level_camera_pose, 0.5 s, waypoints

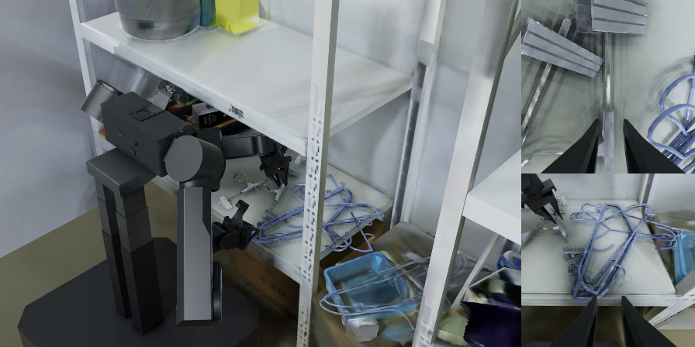R -22 1298 1485, 64 41 65, 72 0 -70, 23. L 77 1381 1831, 29 95 -6, 90 -30 -31, 24. Camera 1410, 0 59 81, 100 0 0
R495824621564541565572500430023 L519845708529595494590470469024

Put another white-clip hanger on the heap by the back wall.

R495824621564541565572500430024 L520849708528596493591471470024
